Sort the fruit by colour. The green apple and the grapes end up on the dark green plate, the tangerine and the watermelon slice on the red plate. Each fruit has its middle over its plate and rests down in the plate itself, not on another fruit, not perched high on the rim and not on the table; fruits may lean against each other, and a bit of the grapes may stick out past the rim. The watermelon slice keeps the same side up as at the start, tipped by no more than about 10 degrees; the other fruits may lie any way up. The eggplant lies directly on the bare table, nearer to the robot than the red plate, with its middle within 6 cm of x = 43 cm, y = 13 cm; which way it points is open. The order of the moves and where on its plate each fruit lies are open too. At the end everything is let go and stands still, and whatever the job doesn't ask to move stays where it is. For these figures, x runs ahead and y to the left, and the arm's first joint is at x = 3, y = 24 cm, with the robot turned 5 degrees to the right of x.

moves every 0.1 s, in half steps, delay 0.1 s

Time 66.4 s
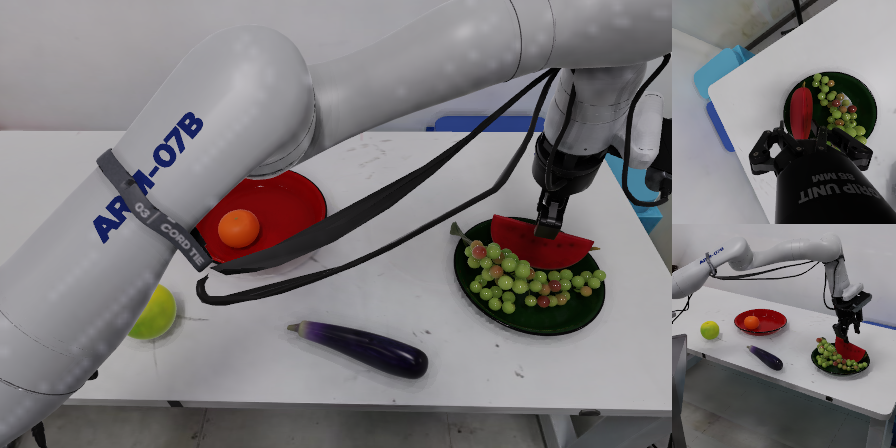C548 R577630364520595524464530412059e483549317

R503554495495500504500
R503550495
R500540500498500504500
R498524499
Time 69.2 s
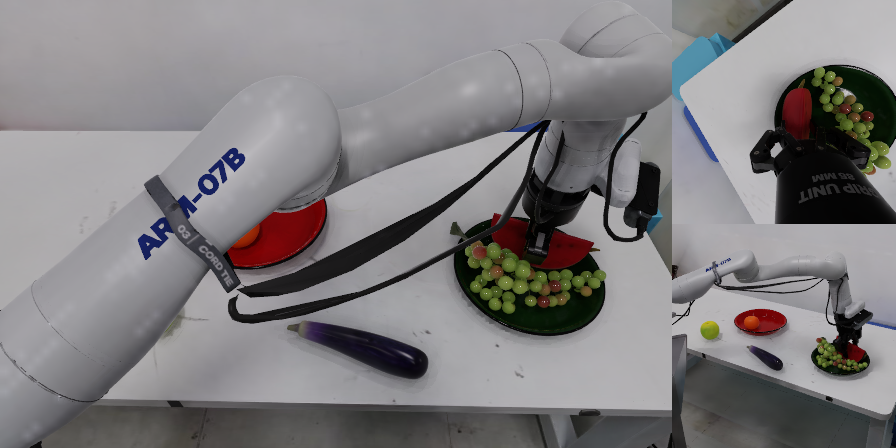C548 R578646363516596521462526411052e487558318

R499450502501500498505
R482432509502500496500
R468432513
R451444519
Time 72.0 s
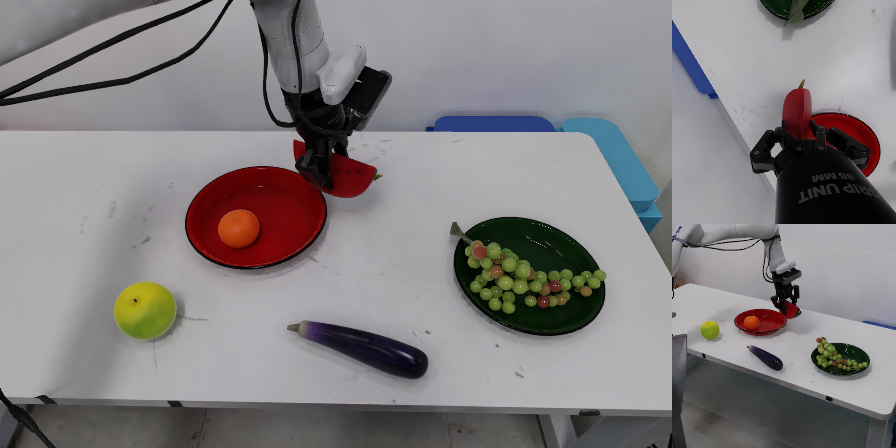C548 R495629389516597517456523413052e405542344

R429508523
R428512521499500502500
R430514522
R458508512
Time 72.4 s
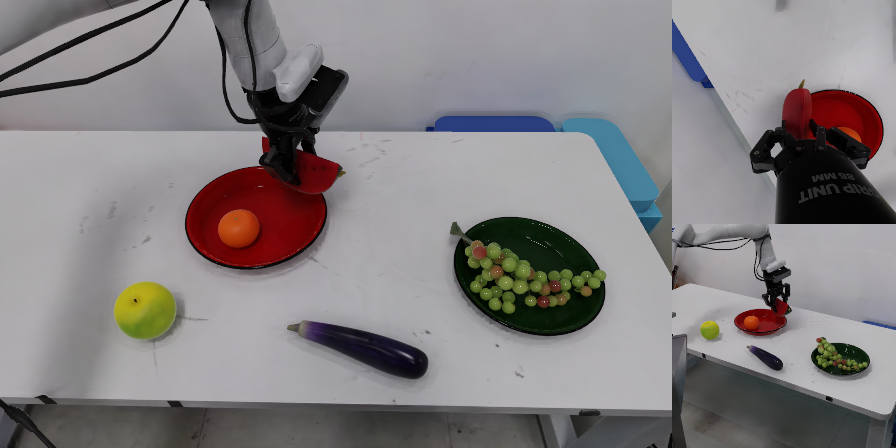C548 R481631393515597517455522414052e394544344

R466516509
R466522509500502500500
R459524513
R476516508
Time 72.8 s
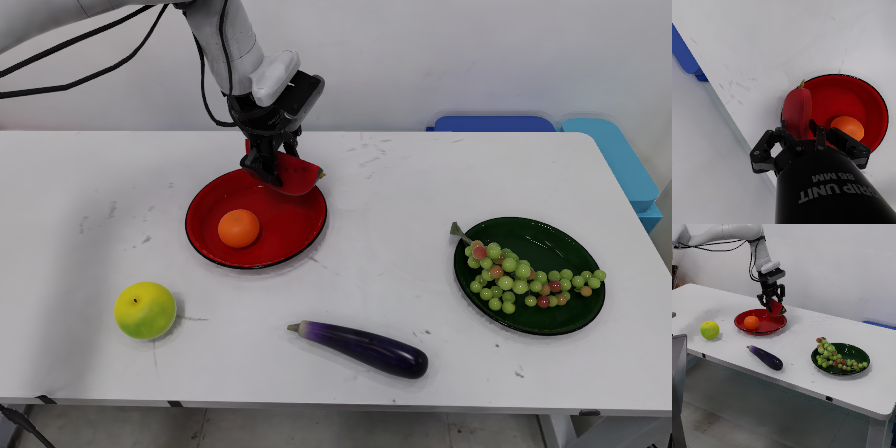C548 R473635396515597517454522414052e388547344

R487518502
R493520501
R491522500
R493518501
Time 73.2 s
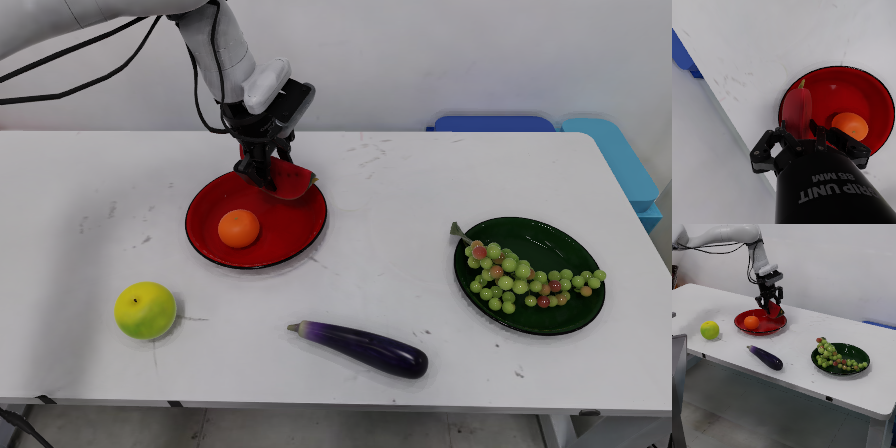C548 R471638396515597517454522414052e385549345

R496516500
R496514500
R496512500
R495512502
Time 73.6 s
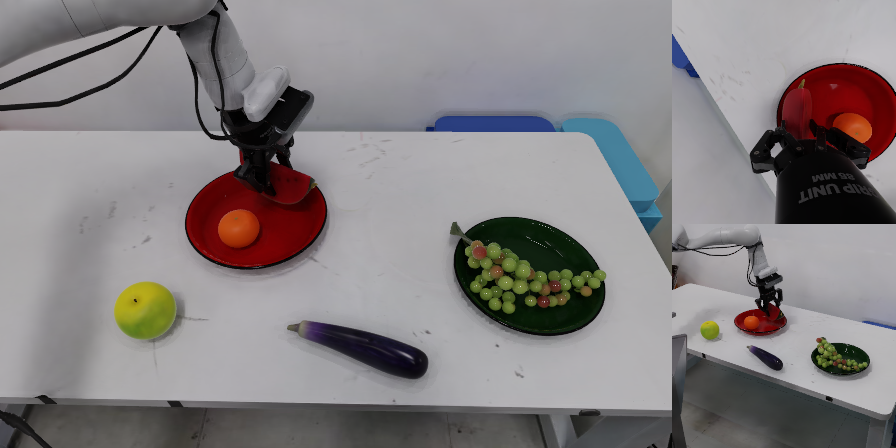C548 R471640396515597517454522414052e384550345

R496512500
R496508500
R496504498
hold
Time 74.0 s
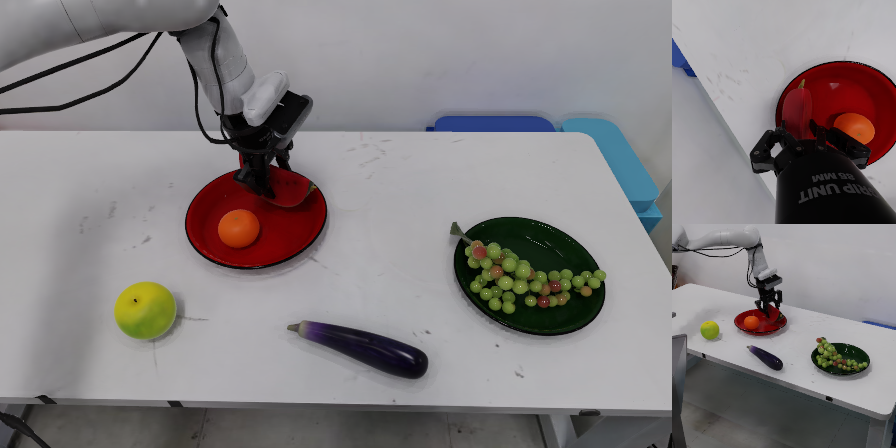C548 R470642397515597517454522414052e384551345

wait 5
R499504502
R498508504
R496512503
R497508501
R497508501
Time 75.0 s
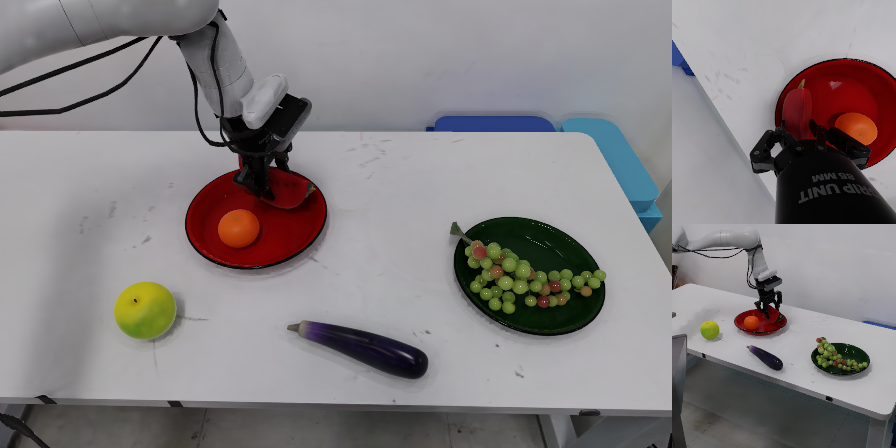C548 R470644397515597517454522414052e383552345

R500510500
R500514500
R500510500
R498510499
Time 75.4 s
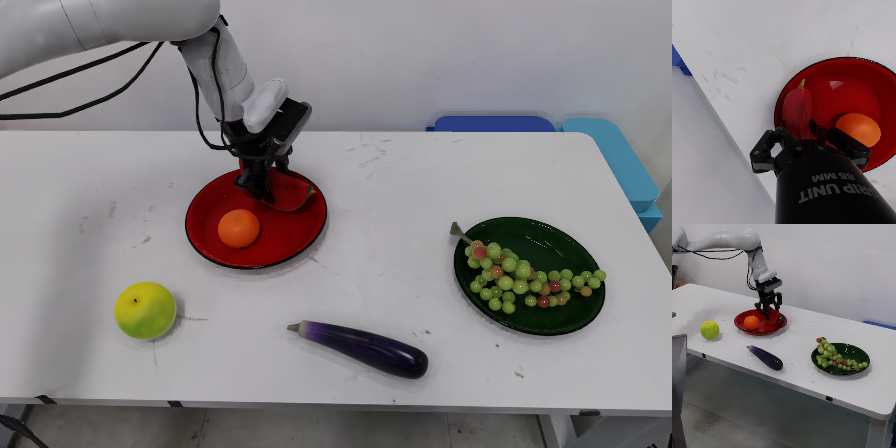C548 R470646397515597517454522414052e383553346

R498512499
R498514499
R500500500
hold
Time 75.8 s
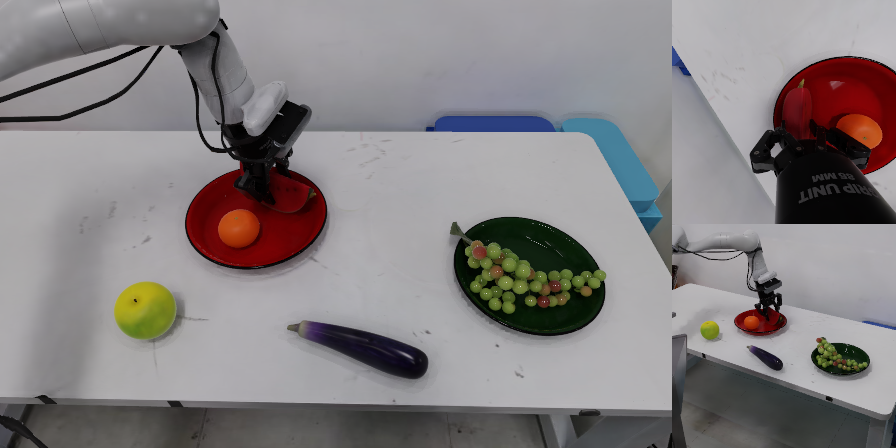C548 R470646397516597517454522414052e383553346

hold
hold
R500502500500500500514
R500502500500500500514
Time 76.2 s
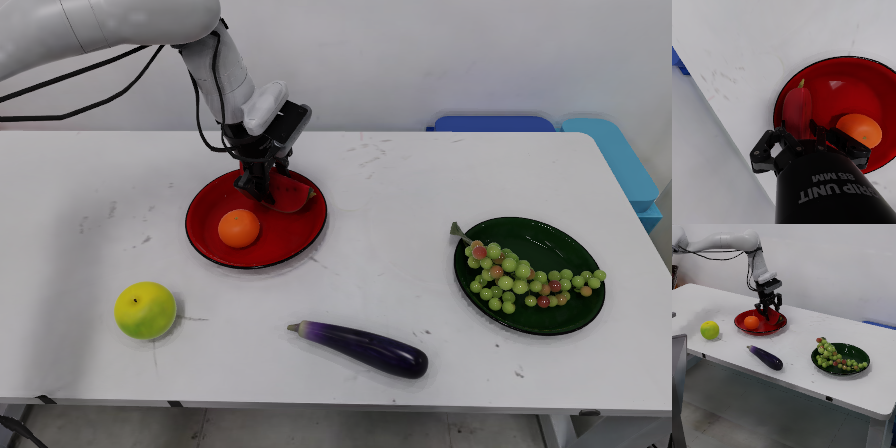C548 R470646397515597517454522414054e383553346

R500502500500500500510
hold
hold
hold
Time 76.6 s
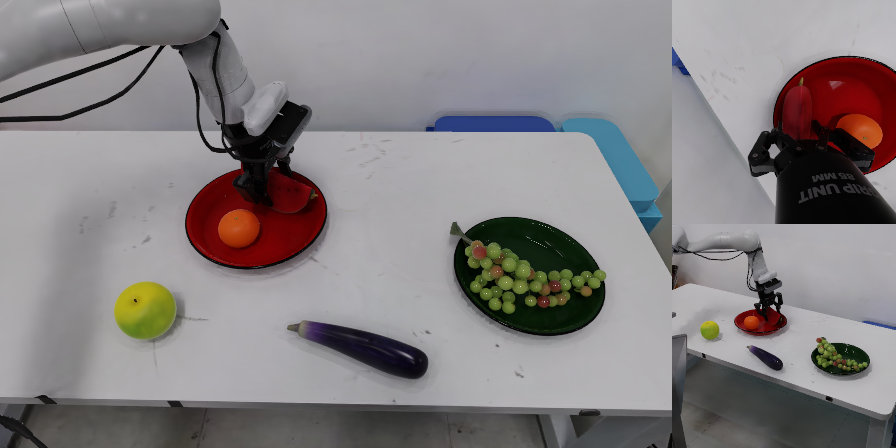C548 R470646397515597517454522414065e383553345

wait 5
R496476495
R491452491
R485438481
R480440469497500501500
R472452458496500503519
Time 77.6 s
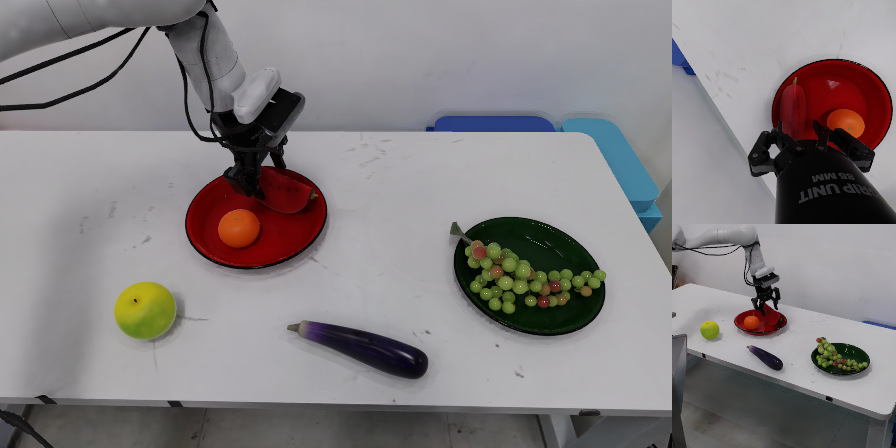C548 R467639393515598516454521414065e381549343

R470462455498500504519
R464472447496502503511
R464478445496500503500
R462482444496500503500
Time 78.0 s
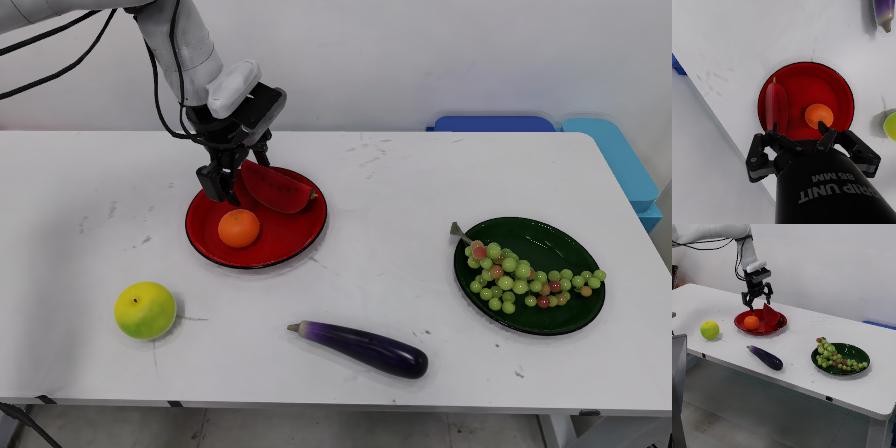C548 R460632383512598513454517413083e376546340

R462486444496502503500
R461490445496500503500
R462492444495500504500
R462494444
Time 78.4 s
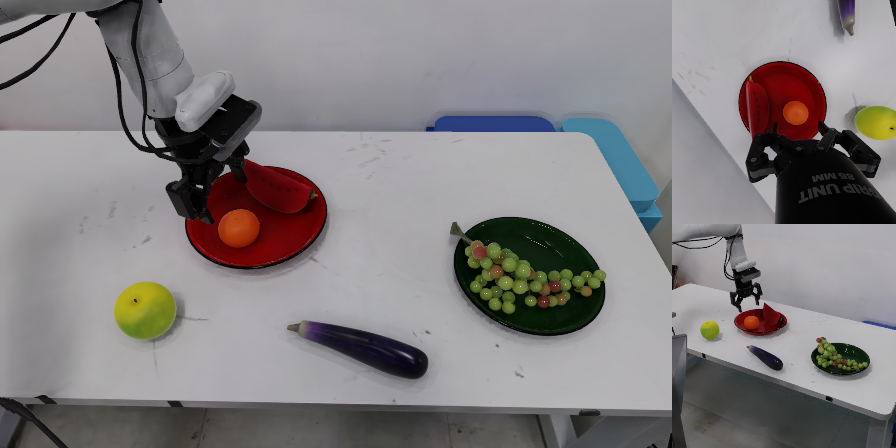C548 R451630370509599509453512413083e368545335

R462496444496500503500
R460496443495500504500
R462496444495500504500
R462496444495500504500
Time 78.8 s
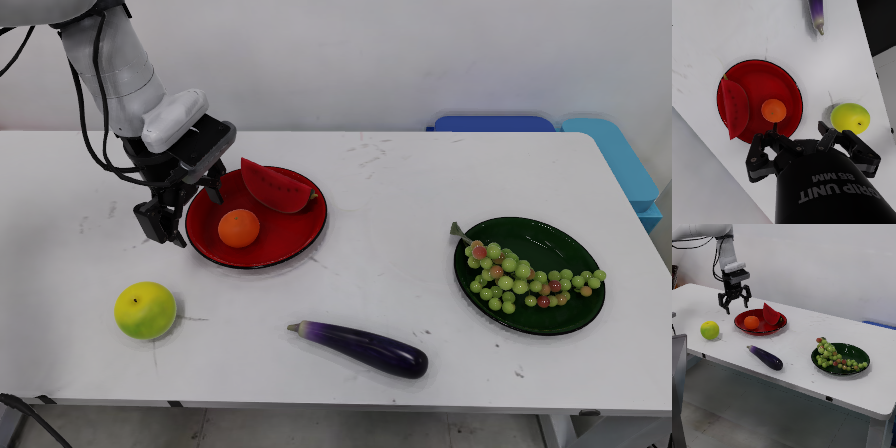C548 R443630358505600506453508412083e361545331

R460498443495500504500
R462498444
R462498444496502503500
R477496467
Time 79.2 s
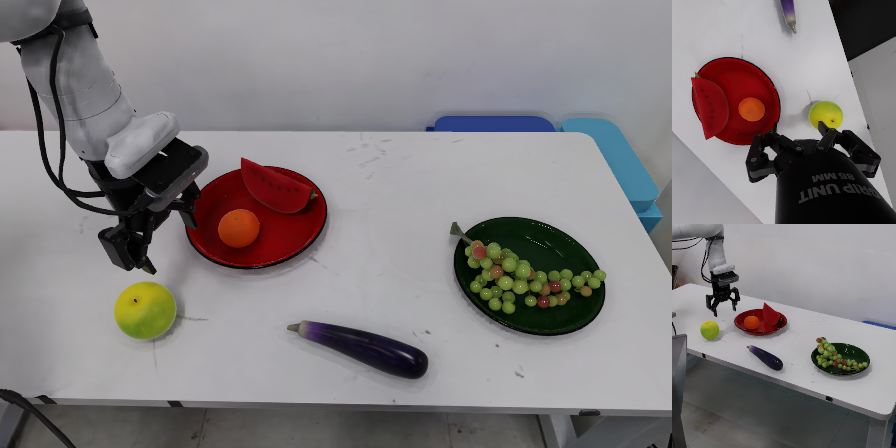C548 R436630347503600503452504412083e356545328

R483496473
R478498466499500502500
R476498465
R489496483
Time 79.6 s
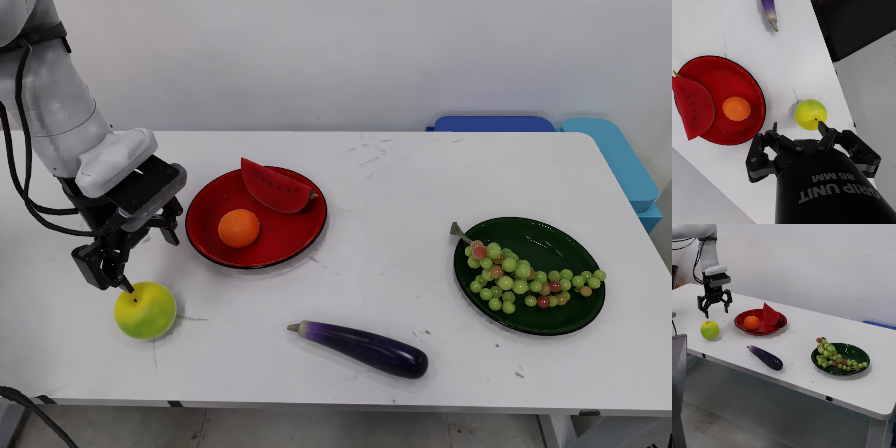C548 R431630340501600502452502412083e352546326

R492496485
R490498481499500502500
R489498483
R491498486
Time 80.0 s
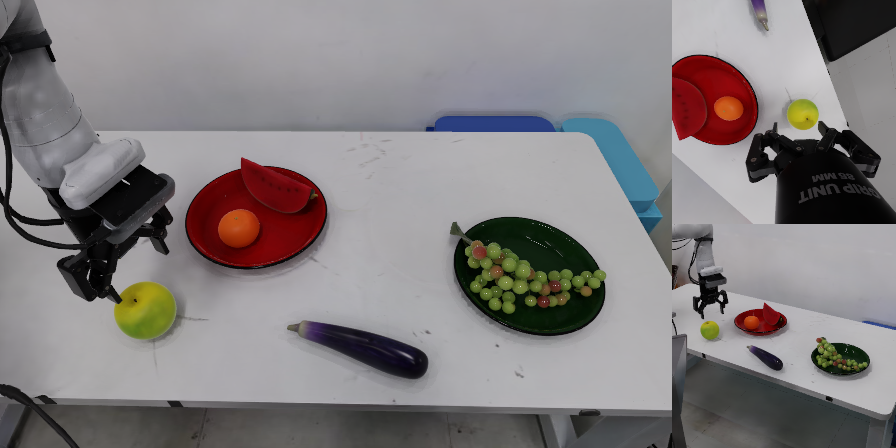C548 R428630336500600501452501412083e350546324

R493498487
R494498490
R494498490e494488486
R494498490497500501500e494486486
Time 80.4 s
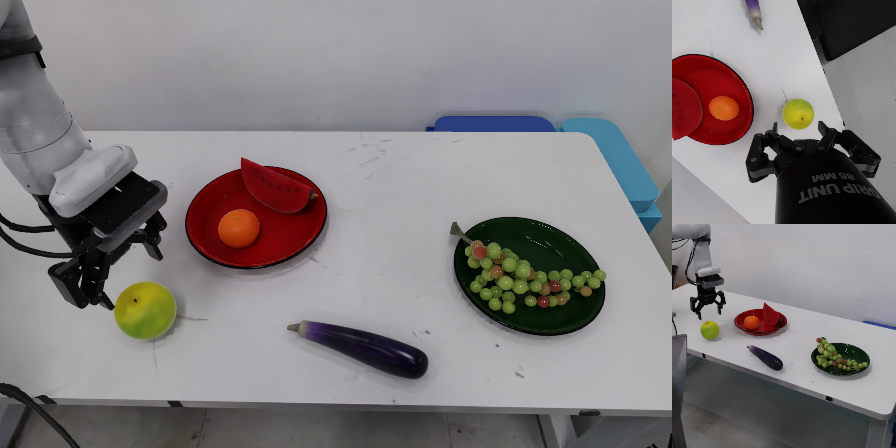C548 R427630333500600501452501412083e349546323

R495496493
R497496496
hold
hold
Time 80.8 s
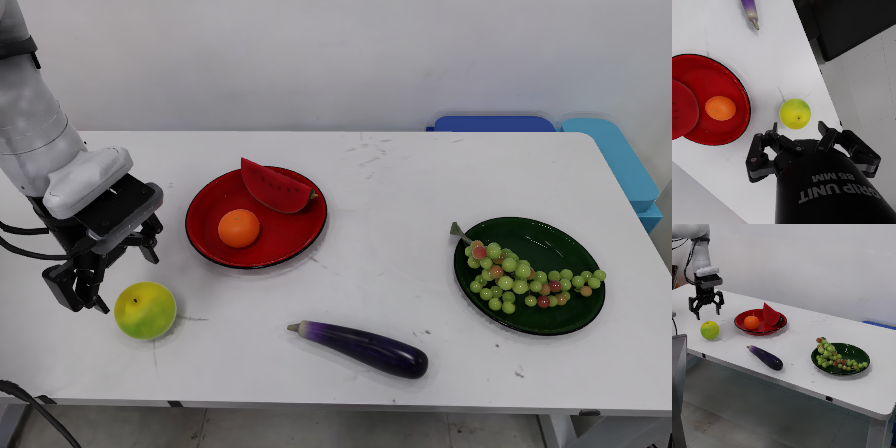C548 R426630333500600500452500412083e348545321

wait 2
R502520496
R503536495
R500536496
R501530498
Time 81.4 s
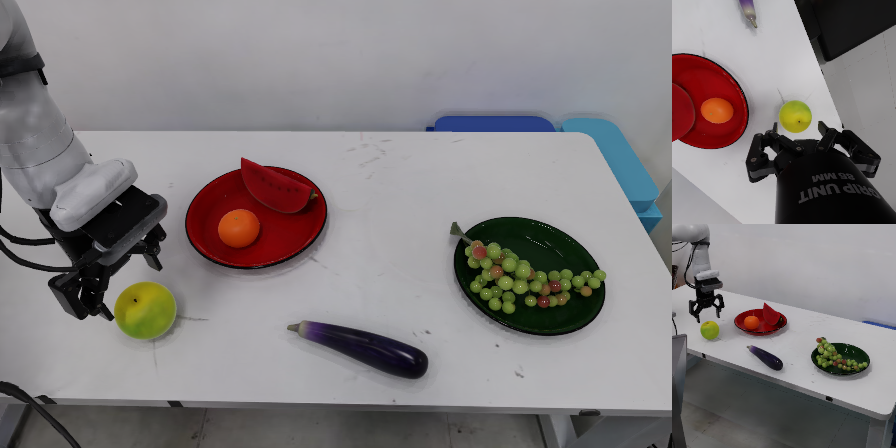C548 R426634332500600500452500412083e348546322

R500526500
R498522499
R500518500
R500516500
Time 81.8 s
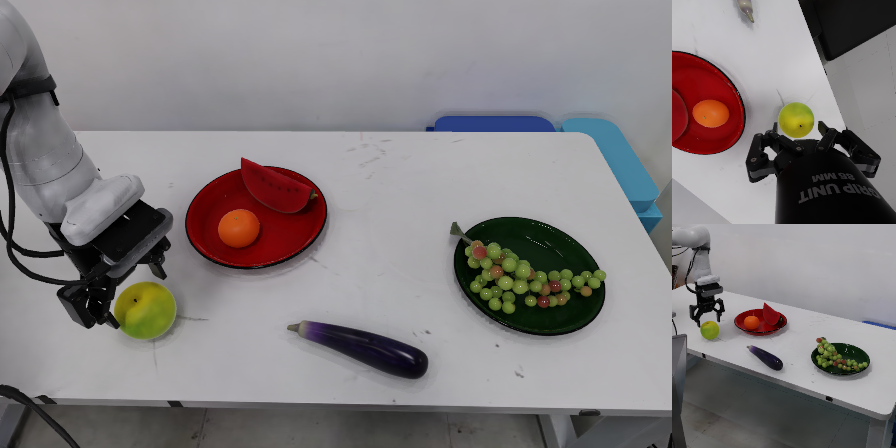C548 R426639332500600500452500412083e348548323

R500514500
R500512500
R500512500
R498512499
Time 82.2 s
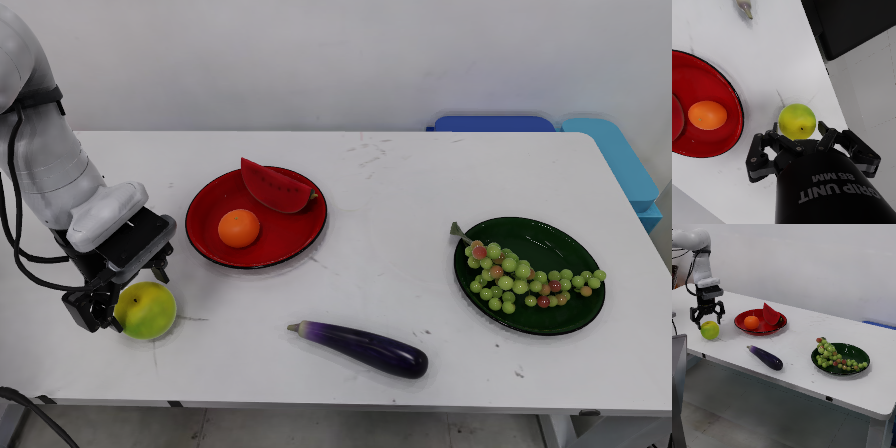C548 R427642332500600500452500412083e348549323

R498508499
hold
hold
hold
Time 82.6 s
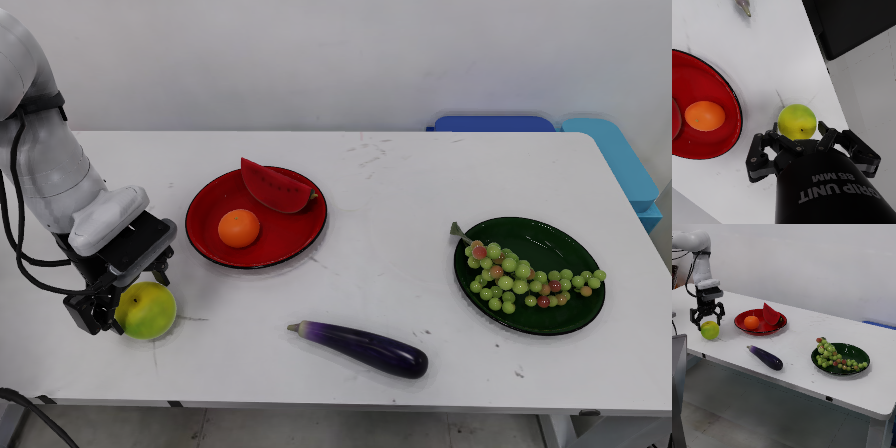C548 R426643332500600500452500412083e348549323

R500500500500500500495
R500500500500500500495
R500500500500500500490
R500500500500500500490
R500500500500500500490
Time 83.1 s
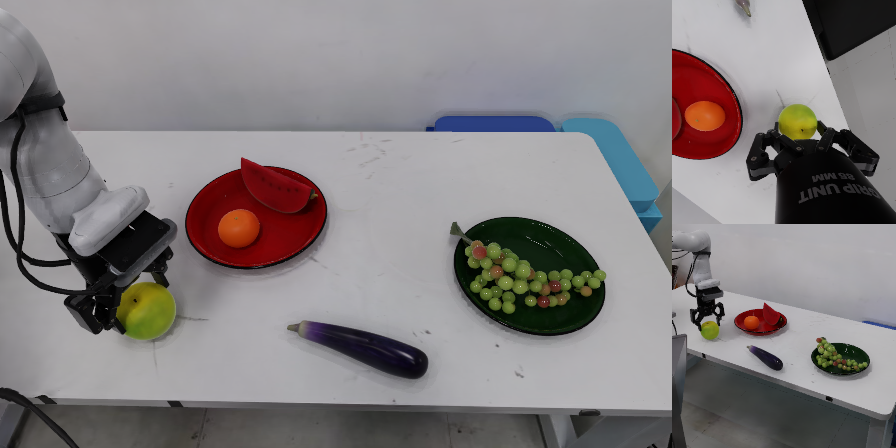C548 R426643332500600500452500412077e348549323

R500502500500500500490
R500502500500500500490
R500502500500500500495
R500502500500500500495
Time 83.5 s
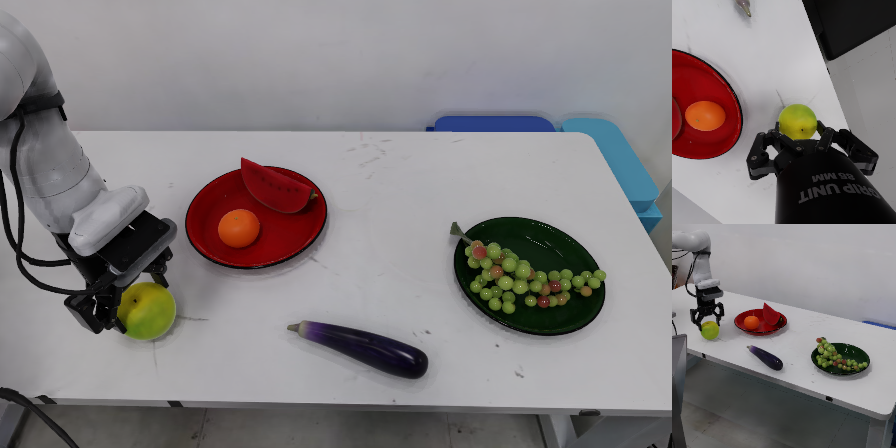C548 R426643332500600500452500412076e348549323

R502476501500500500495
R502452501500498500505
R520436506501494498500
R534434509502492496500
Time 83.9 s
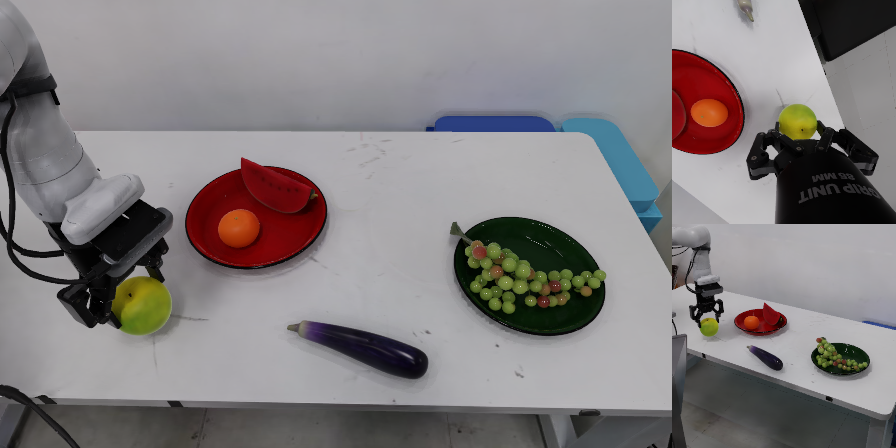C548 R427635332500600499454499411076e350546323

R548444512502494496500
R557454512501494498500
R564466511501492498500
R566472512501492498500
